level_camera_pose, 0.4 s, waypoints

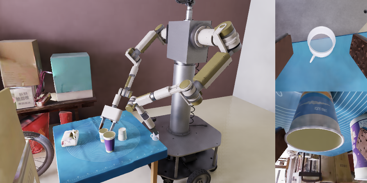R -228 697 1114, -33 79 -52, 85 0 -53, 84. L 120 711 1130, 48 86 16, 31 0 -95, 69. Camera 783, 0 34 94, 100 0 0
R443674528467579448585500447084 L530678532548586516531500405069

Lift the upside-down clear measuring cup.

R446665535467579448585500447084 L532684534548586515531500405069
